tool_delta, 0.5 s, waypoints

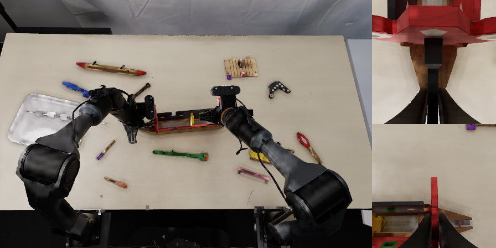R 131 822 347, -6 86 50, 99 0 11, 6. L -138 877 316, 26 97 2, 10 -1 -99, 9. Camera 933, 2 94 34, 100 -2 0

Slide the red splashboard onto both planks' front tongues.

R499489499500499500494 L500500500500500500491
